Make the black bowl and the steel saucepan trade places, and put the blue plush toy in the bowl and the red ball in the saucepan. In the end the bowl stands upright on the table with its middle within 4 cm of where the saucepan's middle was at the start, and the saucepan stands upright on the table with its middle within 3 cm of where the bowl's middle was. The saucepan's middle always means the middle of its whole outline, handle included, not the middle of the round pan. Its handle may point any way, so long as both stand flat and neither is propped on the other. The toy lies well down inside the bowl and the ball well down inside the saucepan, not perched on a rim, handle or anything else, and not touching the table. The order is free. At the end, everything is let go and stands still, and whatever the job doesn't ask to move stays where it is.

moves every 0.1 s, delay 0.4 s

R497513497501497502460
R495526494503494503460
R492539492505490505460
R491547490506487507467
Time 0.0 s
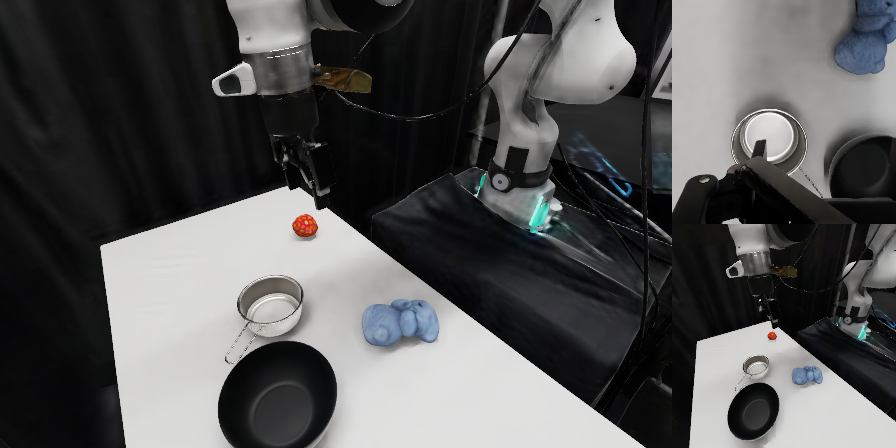C534 R488567366511599499555493417084e579452414

R491549490506485508476
R491548490506484509486
R490545491506483509500
R490544491506483510500
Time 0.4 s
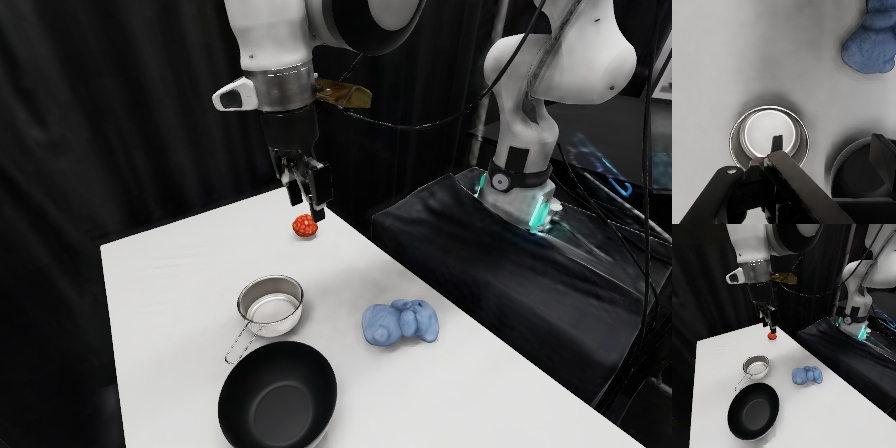C534 R487573364508600502559497420057e577453412

R490543491505484510500
R491544490504484511500
R493531493503490508500
R494529495502492507500
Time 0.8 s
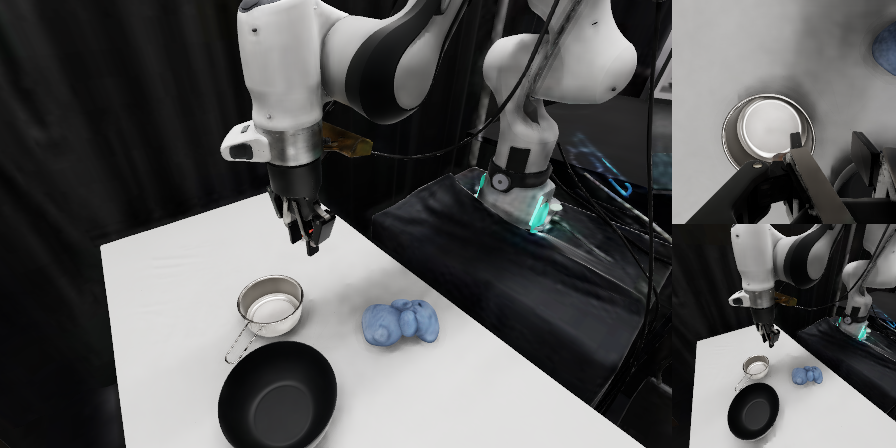C534 R485587361499600509571507430038e571457407

R493525496502493507500
R492523496502493507500
R495518497501495505500
R496516497500496504500
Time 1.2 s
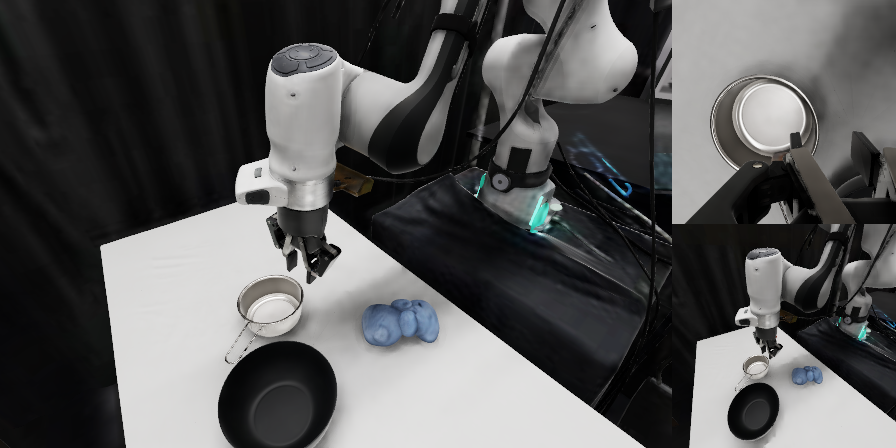C534 R483599358489599512580516443038e565461402

R495513497500497504500
R495512498500498504500
R495511498500498504500
R495511497500499503500
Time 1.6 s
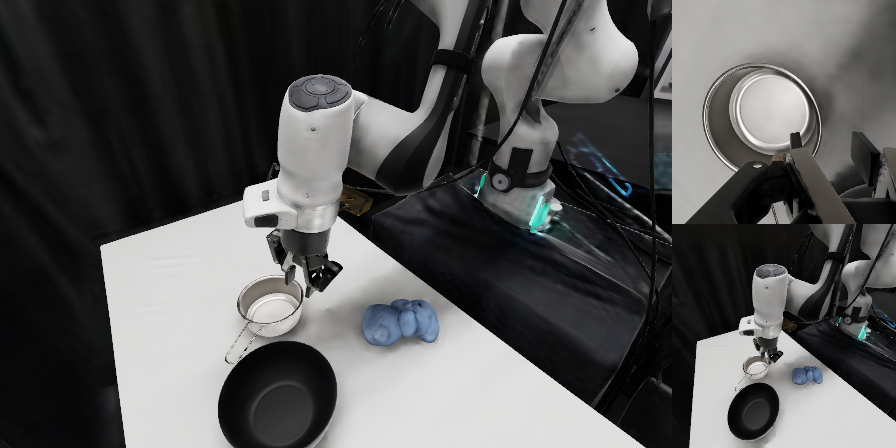C534 R481606357483598513584521449038e563464398

R495511497500499503500
R495510497500499503500
R494509497500499504500
R493506498500499503500
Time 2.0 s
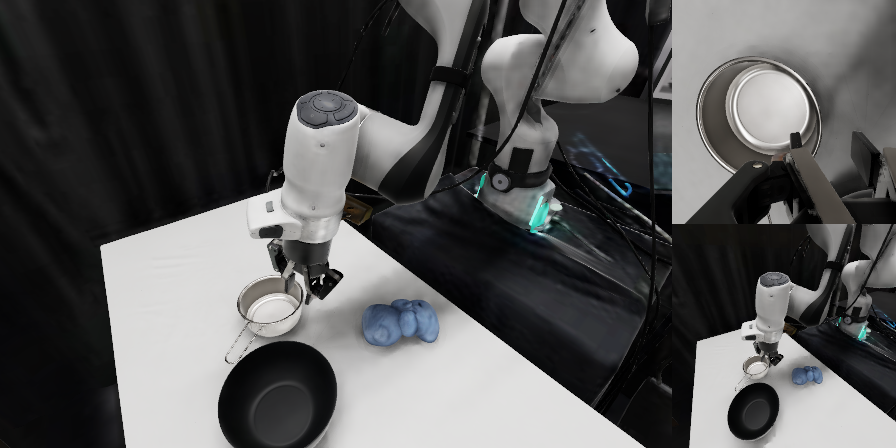C534 R481610356481597513585523452038e561465396

R494503498
R494501498
R493500498
R494500498
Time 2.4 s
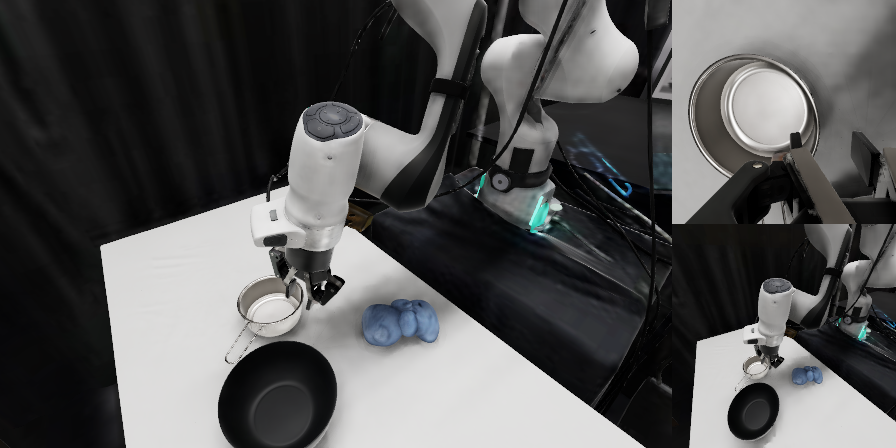C534 R481612356479597513585524454038e560467395

R494500499
R495500499
R497501499
R498501499
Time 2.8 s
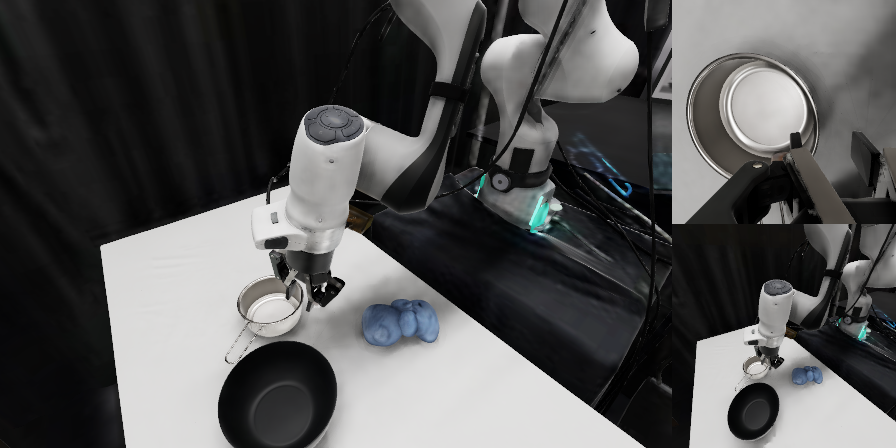C534 R481613356479597513585525454038e560467395

hold
hold
hold
hold
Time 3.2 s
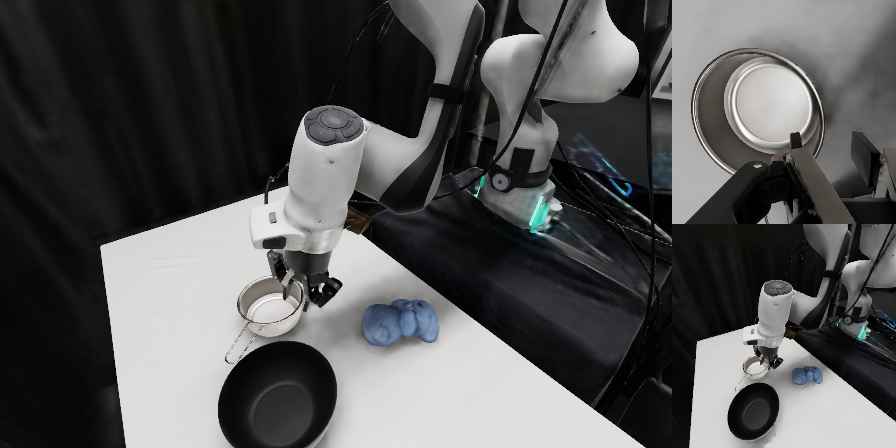C534 R480613355477597513585526454038e560468394

R499509502
R498517503
R497522504
R497519502
R496517501
R496514500
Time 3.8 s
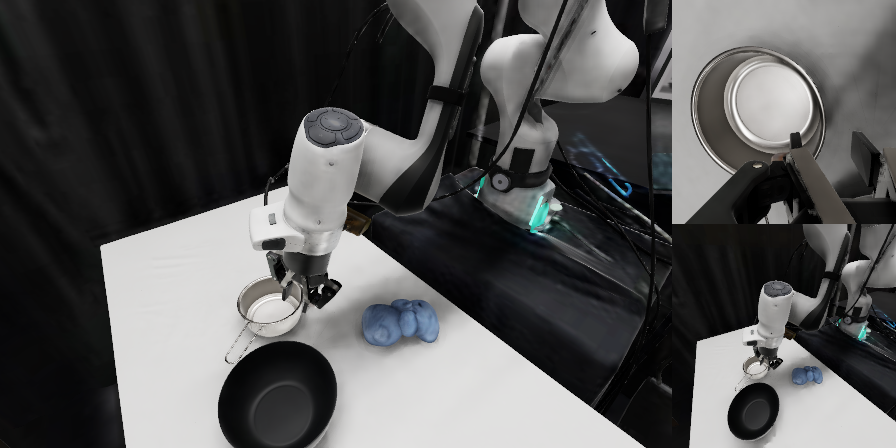C534 R479614355477597513585526454038e559468394

R496512500
R496511501
R496510501
R497510501
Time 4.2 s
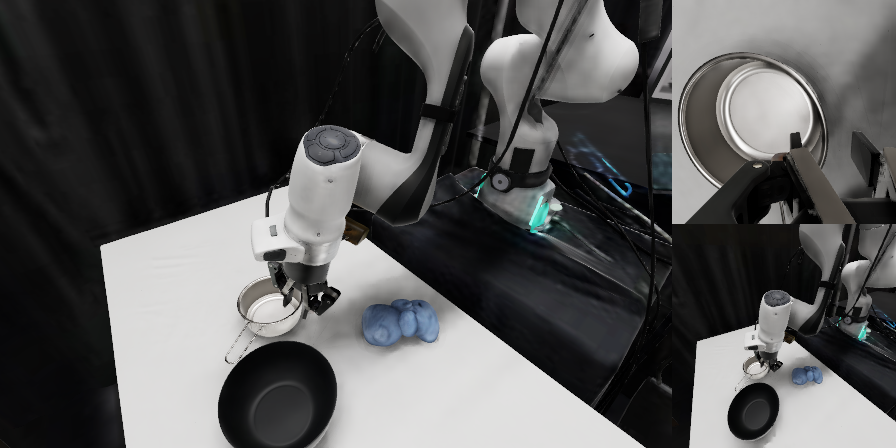C534 R479620356477597513585526454038e556471392

R497510501
R498508500
R498505500
R498502500
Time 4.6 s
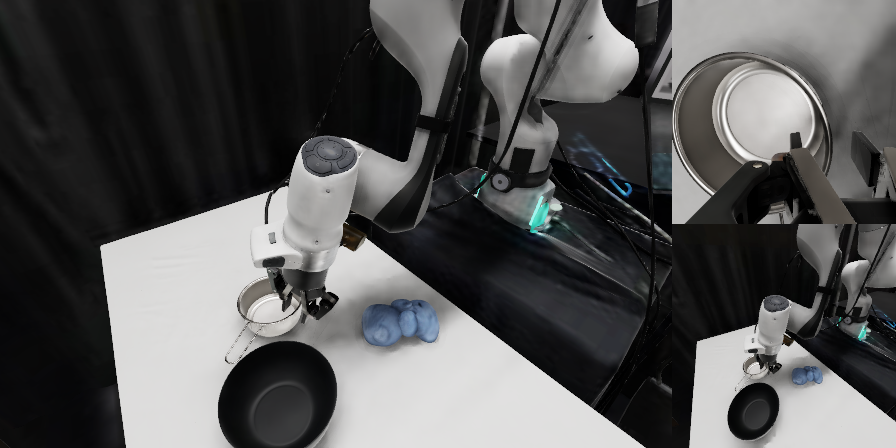C534 R478623357477597513585526454038e555474390

R499501500
hold
hold
hold
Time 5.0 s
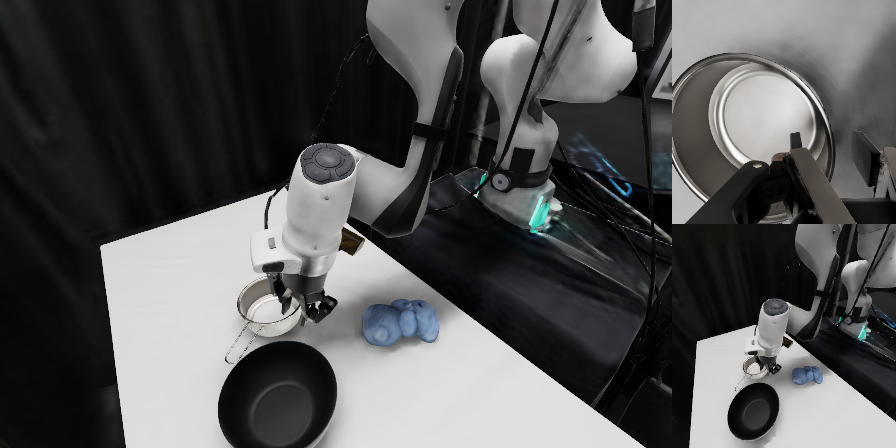C534 R477625357477597513585526454038e553475390

R500500500500500500463
R500500500500500500463
R500500500500500500465
R500500500500500500475
R500500500500500500485
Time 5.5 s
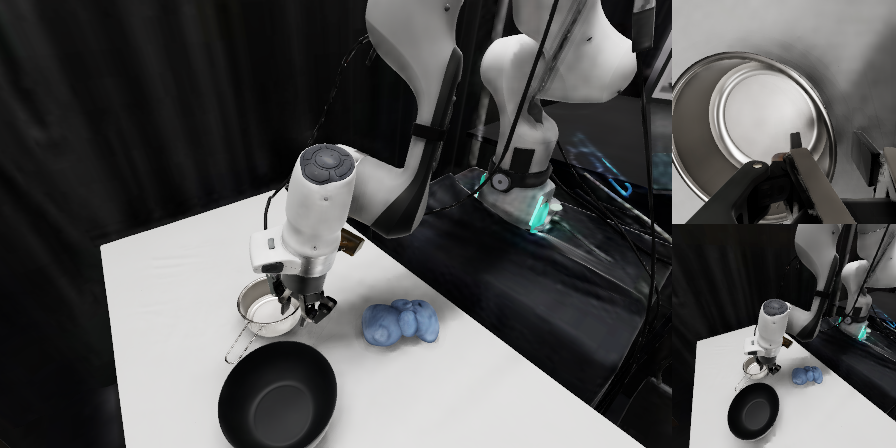C534 R477625357477597513585526454037e553475389

R500500500500500500494
R500500500500500500494
R500500500500500500494
hold
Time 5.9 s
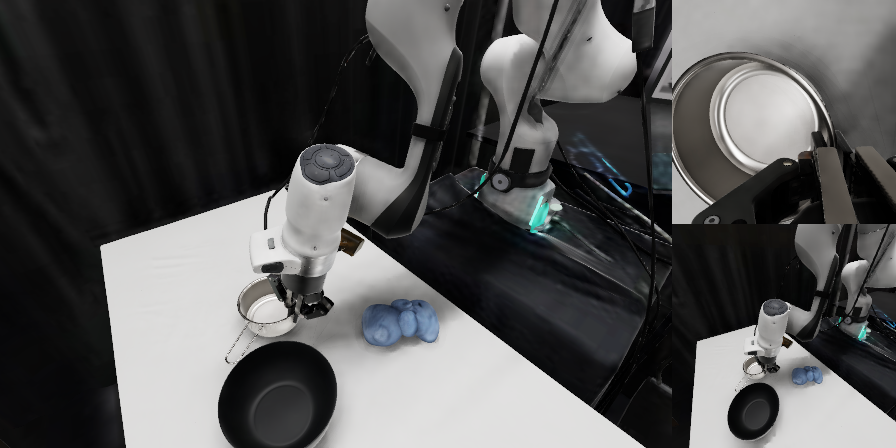C534 R477625357477597513585526454007e553475390

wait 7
R500485500
R500470500
R501471500
R503474501
R507481504
R509488506502500498494
R511491507502500497494
R510492506502500497494
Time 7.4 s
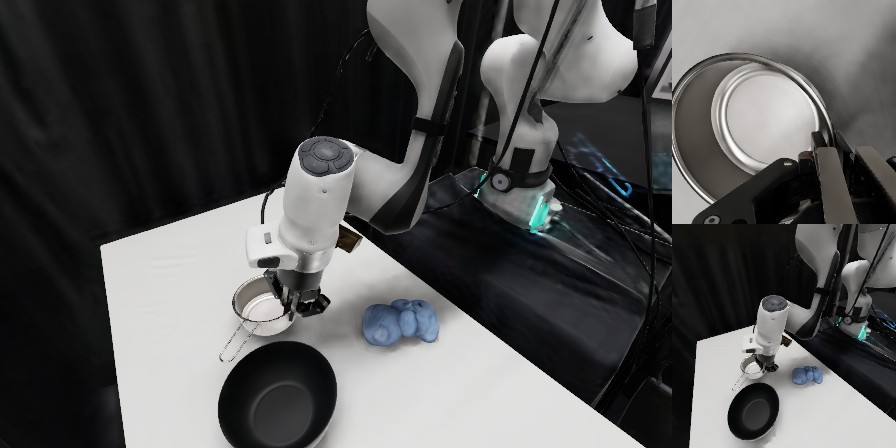C534 R475622356475596511584527453007e554474390

R507493504
R504495502
R501497501
hold
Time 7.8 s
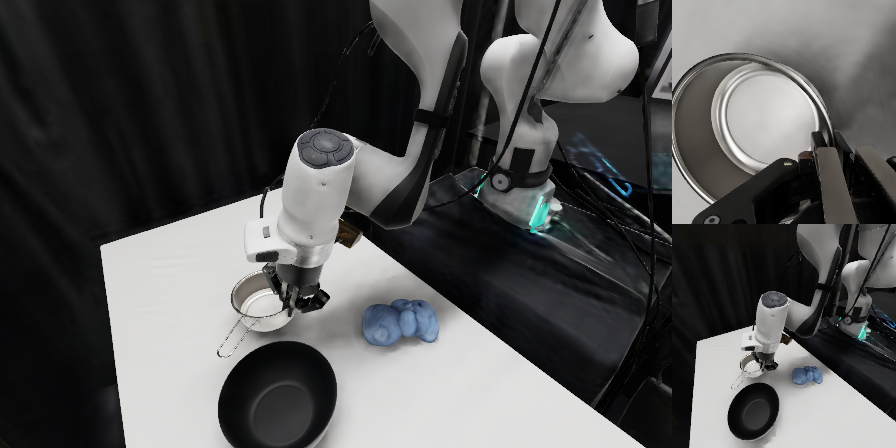C534 R476619356476596512584527453007e555472391

R499502501
R498503500
R498502499
R498502498
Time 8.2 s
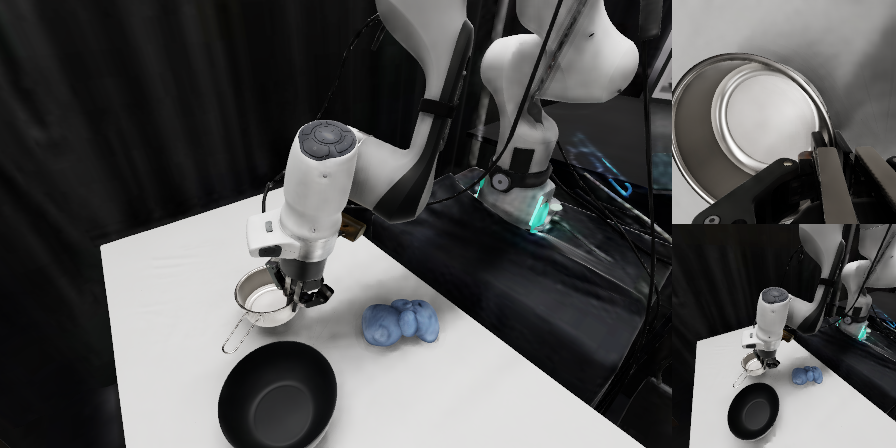C534 R477617357477596513585526454007e557470393

R498502498
R498502498
R498502499
R498502499
R498502499
R498502499
R498502499
R498502499
R497501498
R497500498
R497500498
hold
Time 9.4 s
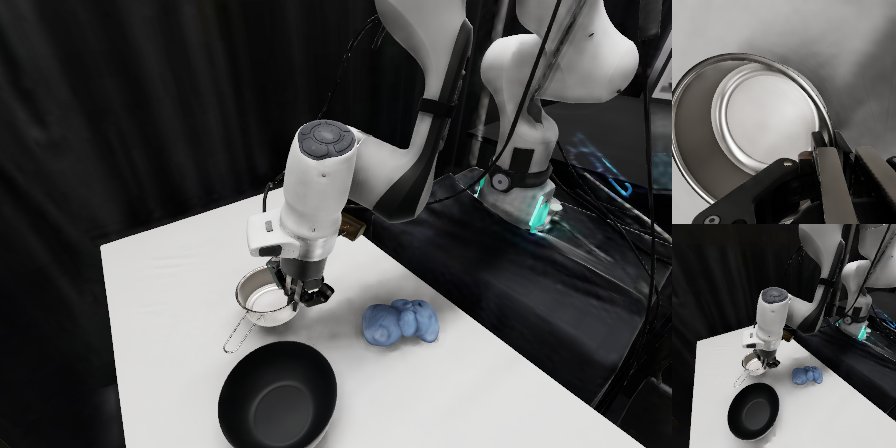C534 R478617357478597513585526454007e557470393

hold
hold
hold
hold
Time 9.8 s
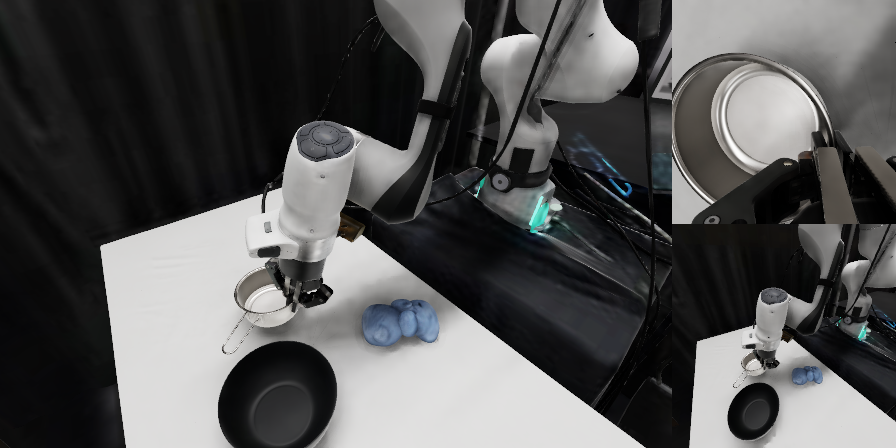C534 R477618357478597513585526454007e556471393

R497496510499507501494
R493493519499514501494
R490493527500521501494
R490493531500525500494
R491494531501526500494
R492495530501527500494
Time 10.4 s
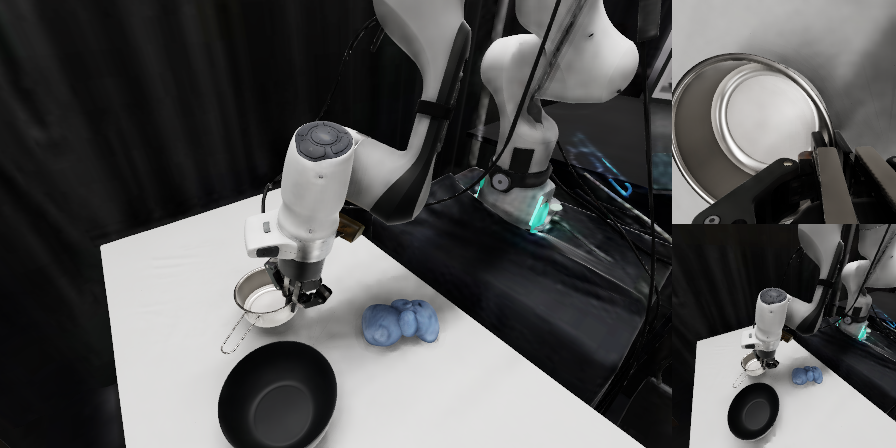C534 R476618358478597513584526452007e556471393

R492496528501527500494
R493497528501527500494
R492499527501527500494
R492501528502528500494
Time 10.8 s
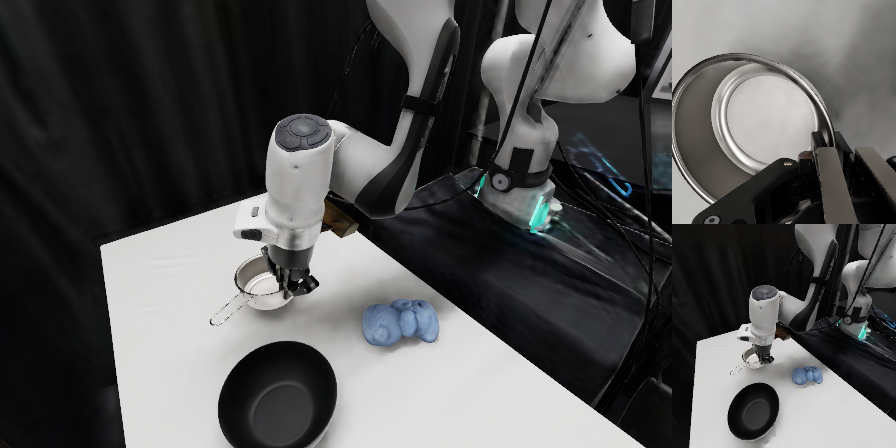C534 R473617366481597517571525434007e555471394

R491502529502528499494
R490504529502528499494
R489507530502526499494
R490509529502523500494
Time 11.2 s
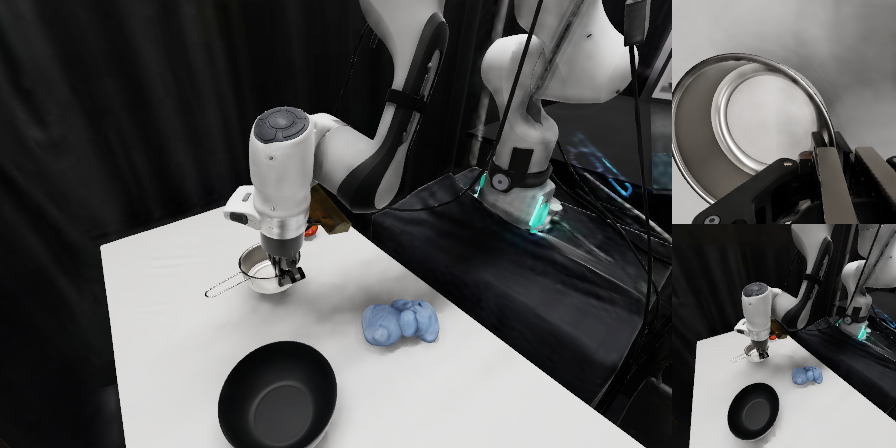C534 R470616373486597520552525418007e554471395

R491510525502520500494
R495512518502514499494
R497512512502509499494
R499512507502506499494
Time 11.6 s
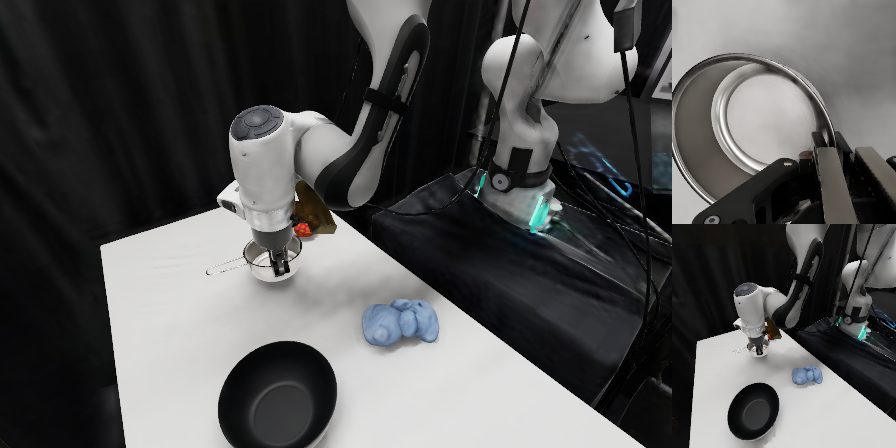C534 R467617381492597523530525408007e552473395

R500511505502505499494
R500510505501504500494
R499509505501503500494
R499509505501503500494
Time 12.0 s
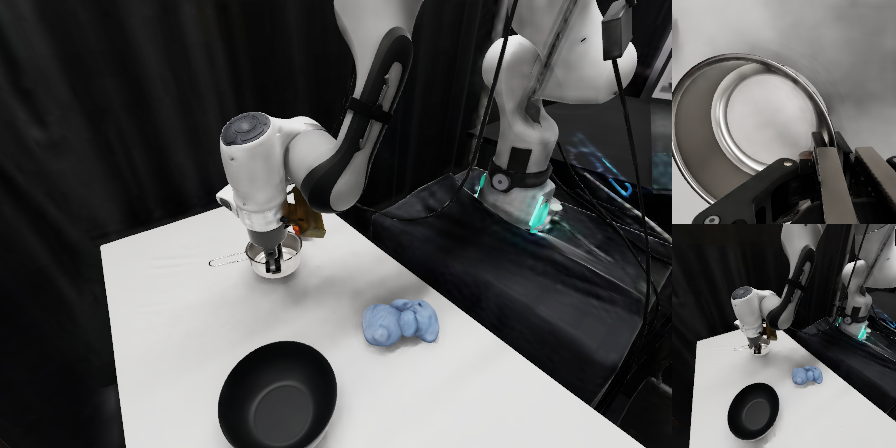C534 R464621386494597524519525405006e549476395

R498508504
R498505503
R498503502
R499502502
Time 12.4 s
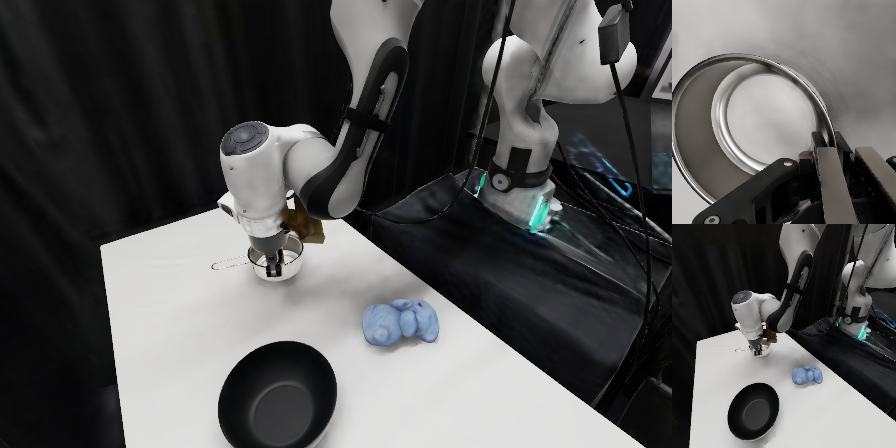C534 R465624387496597525518526405006e547478394

R499502502
R499502502
R500502502
R500502502
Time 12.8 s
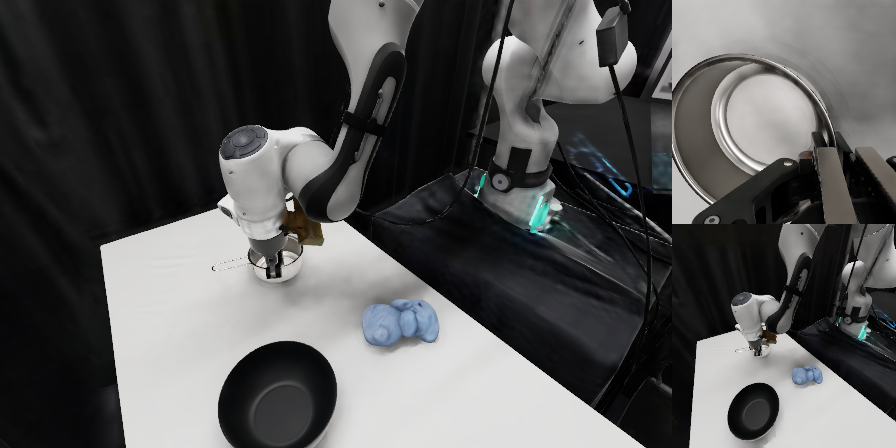C534 R464625387496597526518526405006e547479394

R501502502
R501502501
R501502501
R501502501
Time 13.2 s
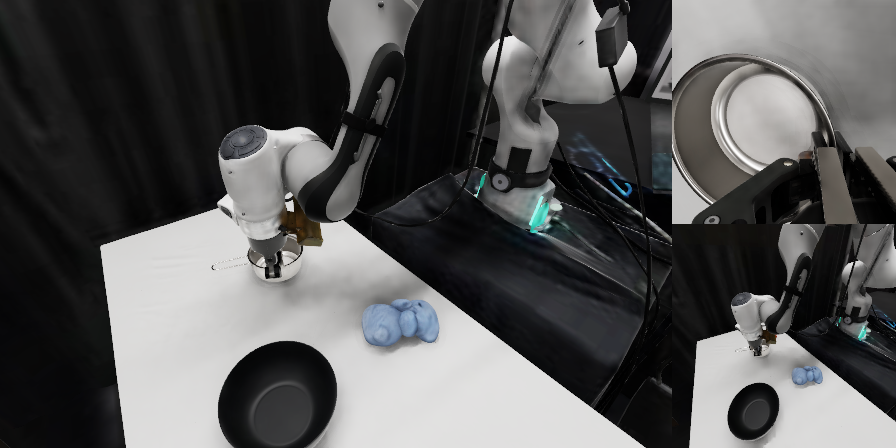C534 R464625387496597526516526405006e547479394

R501502501
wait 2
R501501500500500500532
R501501500500500500532
R500501500500500500530
R499498499500499501521
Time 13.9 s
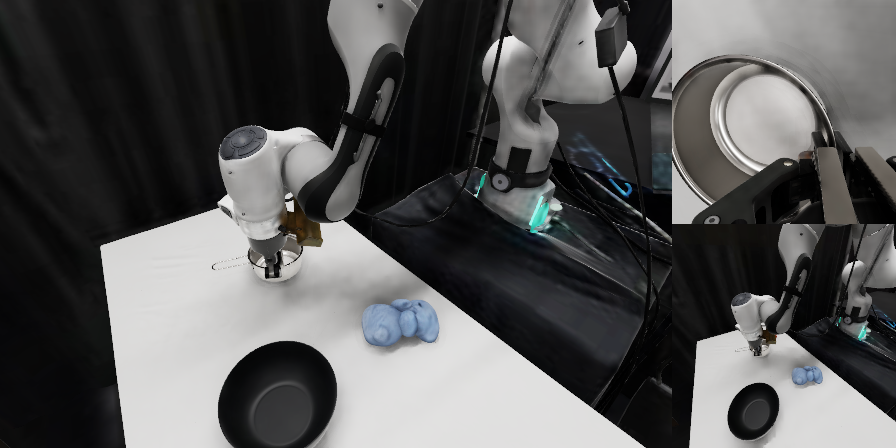C534 R464625388496597526515526405006e546479394

R497495498500499501512
R497494498
R498495498
R500495499
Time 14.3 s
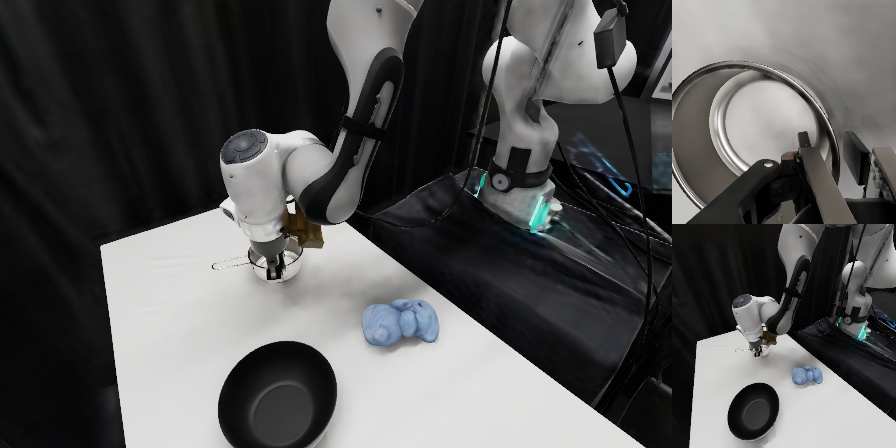C534 R465627388497596526515527405031e546480394

R501496499
R502497500
R502497500
R503498500
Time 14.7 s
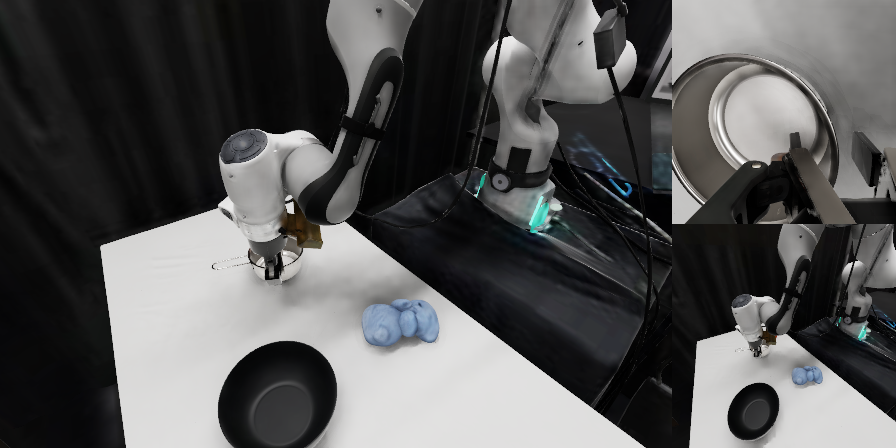C534 R464626388496596526516527405039e546480394

R503499500
R504486496
R505472492
R506465481498499499500
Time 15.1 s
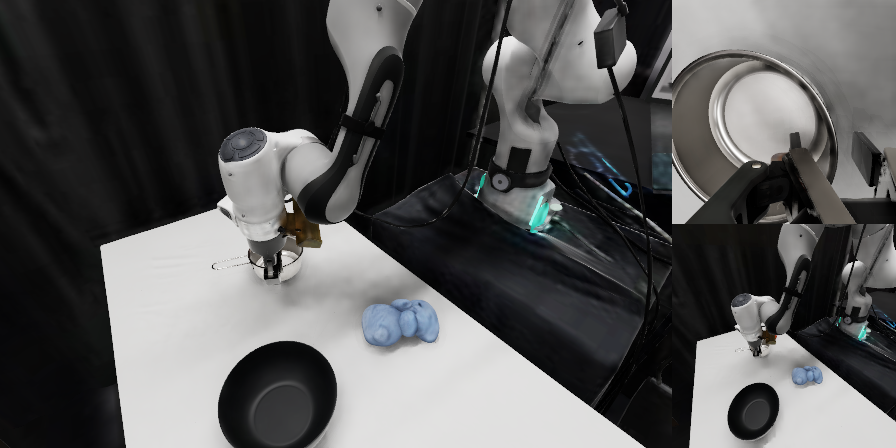C534 R463626388495596526516526405039e546480394

R508462472496499498500
R510470464492497497500
R511479459490496496500
R512489456487494495500
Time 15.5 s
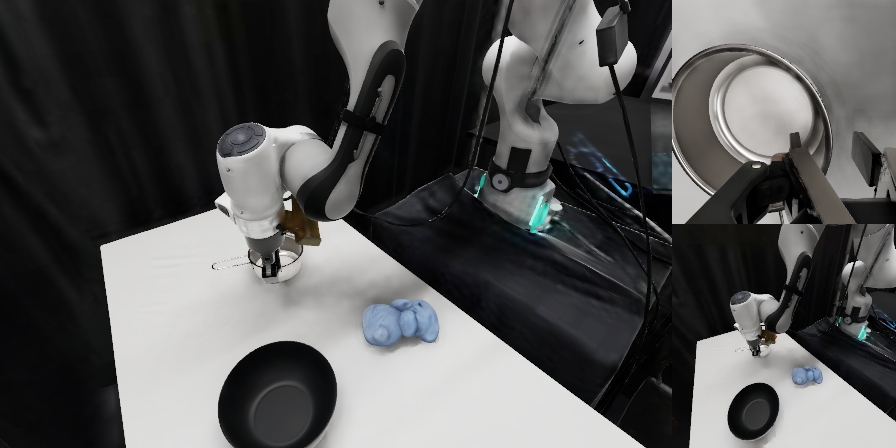C534 R463622386494597525516526405039e547478394

R511496456486492494500
R508499456485491493500
R503499455484491494500
R499499454483491494500
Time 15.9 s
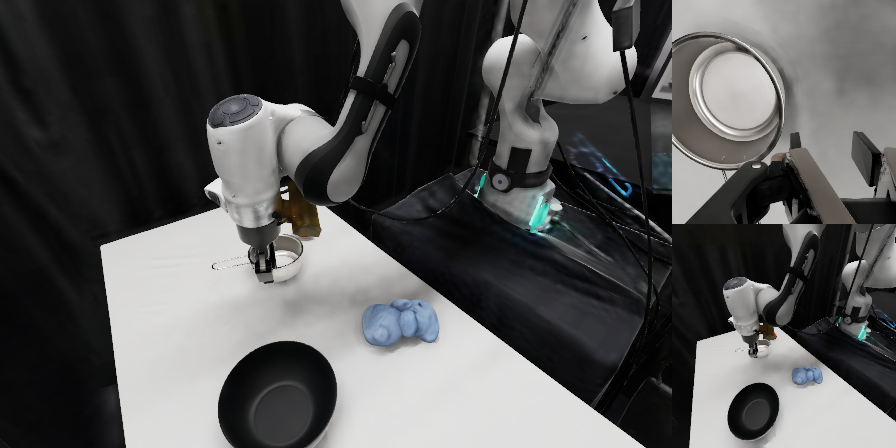C534 R463613374493598518518519404039e551473396

R497499452483491495500
R496501466487493496500
R495504468489493496500
R495507470490494496500
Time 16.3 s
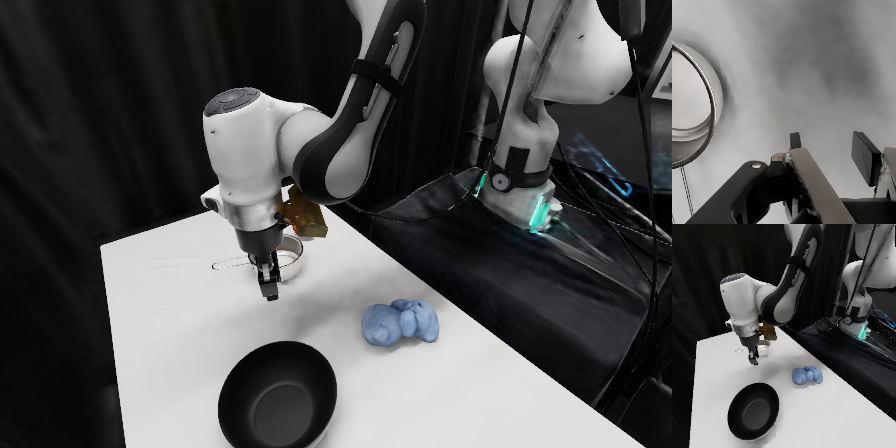C534 R467611360498600505525505403039e551472397

R495508469490494496500
R495509476492495496500
R495508479493496496500
R496508482494497496500
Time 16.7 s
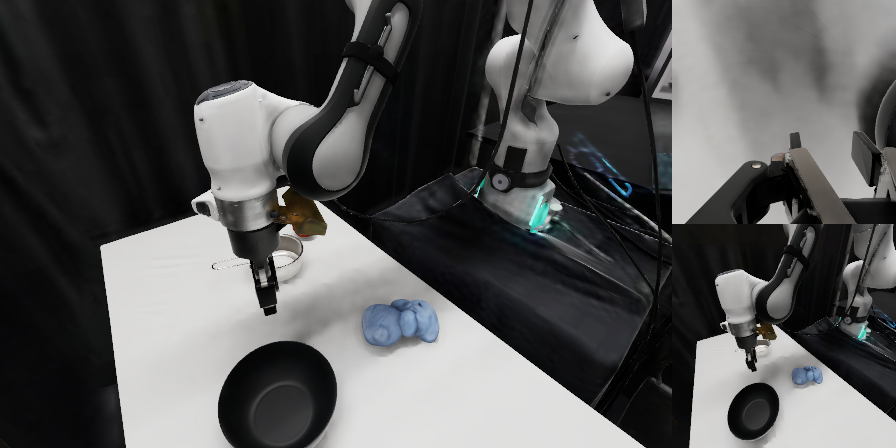C534 R468609350501600493531493405039e550473399

R496507482495497496500
R497507484495497496500
R497507485496497496500
R497507486496497496500
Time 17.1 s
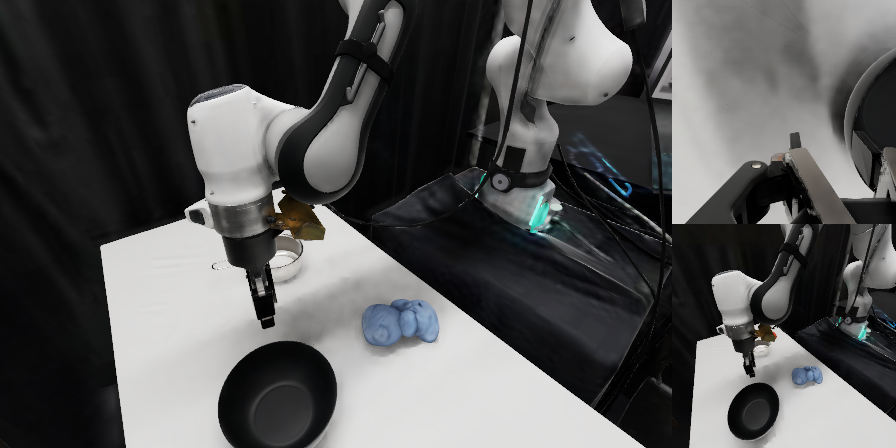C534 R468609343503599487534487407039e549474399

R497507487496497496500
R497507487495497496500
R498507490496497496500
R498507493496498497500
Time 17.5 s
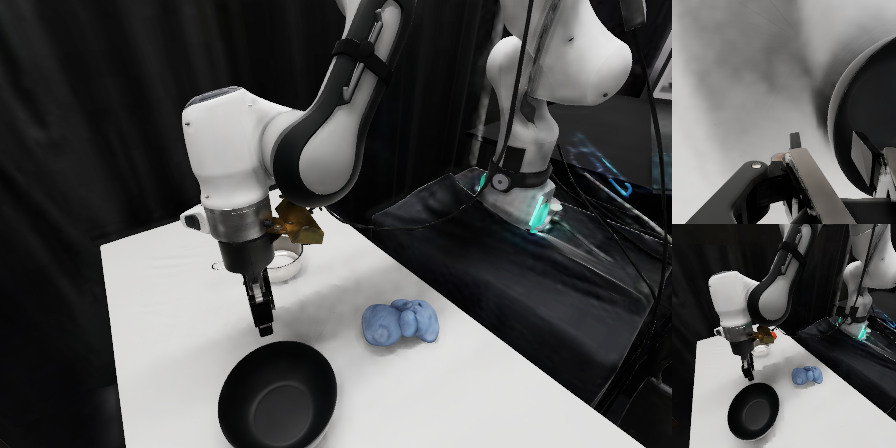C534 R468609339504599485535484408039e548475398

R497507495497498497500
R497507496497498497500
R497507496497498497500
R498508496497498497500
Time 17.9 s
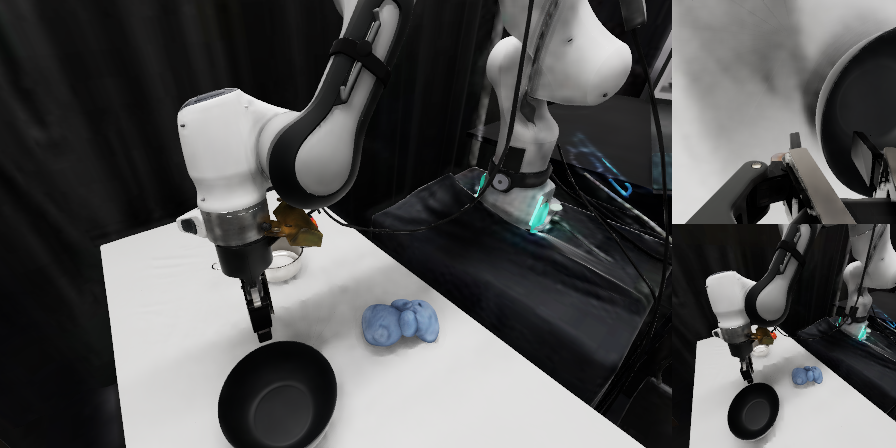C534 R468609336505598483536482408039e547476398

R497507497498498498500
R498506498
R499503498
hold
hold
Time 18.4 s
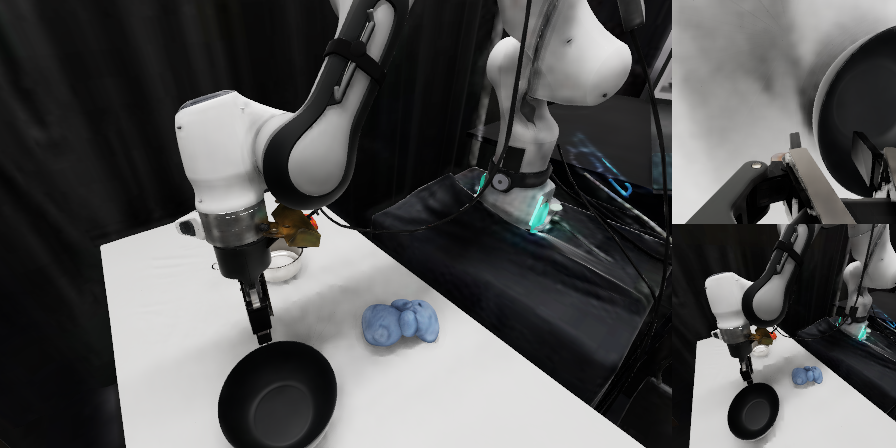C534 R468609336507598481537480409039e546477398

R501498501
R501498501
R501498502
R501498502
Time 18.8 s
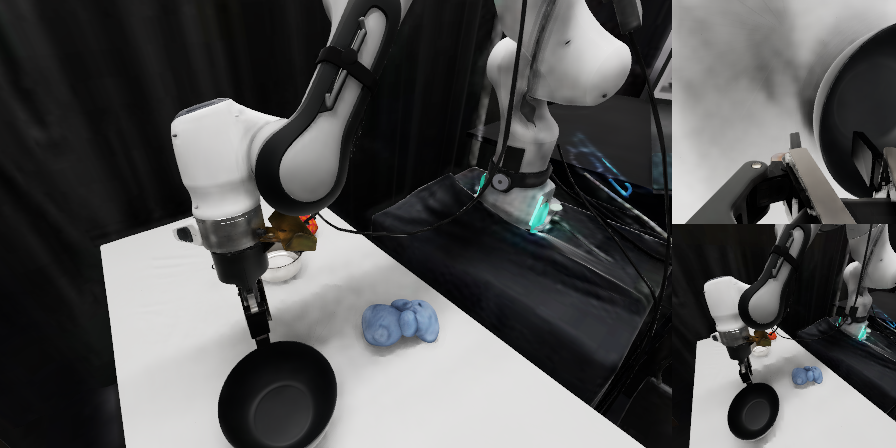C534 R468611335508598480538479410039e545479398

R501498502
R501498502
R501499502
R501499502
R501499502
R501499502
R501499502
R502499502
R502499502
R502500502
R502500501
R502500501
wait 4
